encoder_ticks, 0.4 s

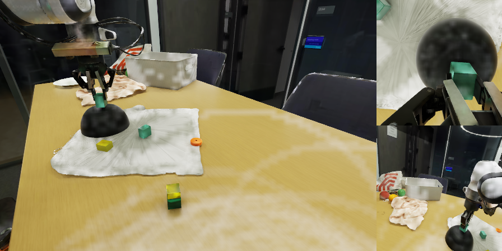R joints 1 11 29 -122 -9 134 -10, 495 284 121, 2 2 -100, -71 70 0, 29. Camera 161 -338 334, 71 53 -46, 59 -80 -1
2063,2168,2380,656,1944,3573,1936,29

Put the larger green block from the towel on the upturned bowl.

2075,2187,2380,682,1925,3544,1966,0
